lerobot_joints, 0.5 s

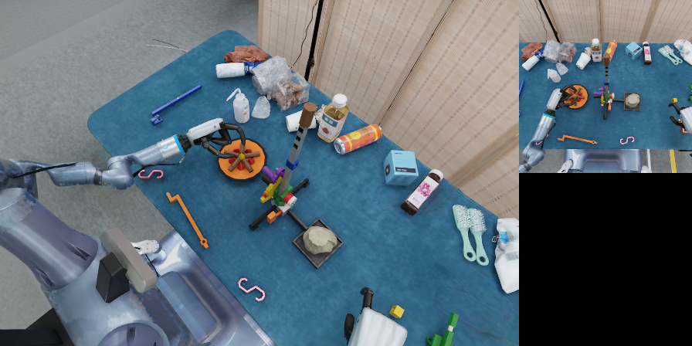R joints 20 -72 -9 -80 -90 95 -1, 357 -330 170, 39 52 -76, 77 27 58, 52, tips -10 90 125, -22 133 145, -24 79 88, -41 80 80, -57 82 66. L joints 1 -118 -58 -78 -37 -31 132, 434 134 161, 22 -96 -17, 93 15 34, 35, tips 1 96 122, 19 125 150, 19 78 80, 37 82 73, 54 83 64. Camera 181 -221 850, 32 34 -89, 73 -68 0
{"right_j1.pos": 20.2, "right_j2.pos": -72.1, "right_j3.pos": -9.0, "right_j4.pos": -80.2, "right_j5.pos": -89.7, "right_j6.pos": 95.3, "right_j7.pos": -0.7, "right_grip.pos": 54, "right_thumb_x.pos": -10.1, "right_thumb_y.pos": 90.4, "right_thumb_z.pos": 125.3, "right_index_x.pos": -21.9, "right_index_y.pos": 132.9, "right_index_z.pos": 145.1, "right_middle_x.pos": -23.6, "right_middle_y.pos": 78.7, "right_middle_z.pos": 88.1, "right_ring_x.pos": -41.3, "right_ring_y.pos": 80.4, "right_ring_z.pos": 79.6, "right_little_x.pos": -56.7, "right_little_y.pos": 82.5, "right_little_z.pos": 65.6, "left_j1.pos": 0.6, "left_j2.pos": -117.9, "left_j3.pos": -58.5, "left_j4.pos": -78.2, "left_j5.pos": -37.5, "left_j6.pos": -31.2, "left_j7.pos": 132.4, "left_grip.pos": 36, "left_thumb_x.pos": 0.5, "left_thumb_y.pos": 96.2, "left_thumb_z.pos": 121.8, "left_index_x.pos": 19.4, "left_index_y.pos": 125.4, "left_index_z.pos": 149.7, "left_middle_x.pos": 18.9, "left_middle_y.pos": 77.8, "left_middle_z.pos": 80.2, "left_ring_x.pos": 36.8, "left_ring_y.pos": 81.5, "left_ring_z.pos": 73.4, "left_little_x.pos": 54.2, "left_little_y.pos": 82.6, "left_little_z.pos": 64.4}

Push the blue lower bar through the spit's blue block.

{"right_j1.pos": 20.1, "right_j2.pos": -72.1, "right_j3.pos": -9.0, "right_j4.pos": -80.2, "right_j5.pos": -89.7, "right_j6.pos": 95.3, "right_j7.pos": -0.7, "right_grip.pos": 51, "right_thumb_x.pos": -10.2, "right_thumb_y.pos": 90.2, "right_thumb_z.pos": 125.6, "right_index_x.pos": -21.9, "right_index_y.pos": 133.1, "right_index_z.pos": 145.1, "right_middle_x.pos": -23.6, "right_middle_y.pos": 78.7, "right_middle_z.pos": 88.1, "right_ring_x.pos": -41.2, "right_ring_y.pos": 80.4, "right_ring_z.pos": 79.4, "right_little_x.pos": -56.7, "right_little_y.pos": 82.5, "right_little_z.pos": 65.6, "left_j1.pos": 15.3, "left_j2.pos": -123.2, "left_j3.pos": -68.6, "left_j4.pos": -94.7, "left_j5.pos": -40.7, "left_j6.pos": -6.4, "left_j7.pos": 142.9, "left_grip.pos": 43, "left_thumb_x.pos": 0.4, "left_thumb_y.pos": 96.5, "left_thumb_z.pos": 121.2, "left_index_x.pos": 19.4, "left_index_y.pos": 125.4, "left_index_z.pos": 149.7, "left_middle_x.pos": 18.9, "left_middle_y.pos": 77.8, "left_middle_z.pos": 80.2, "left_ring_x.pos": 36.8, "left_ring_y.pos": 81.5, "left_ring_z.pos": 73.4, "left_little_x.pos": 54.2, "left_little_y.pos": 82.6, "left_little_z.pos": 64.4}
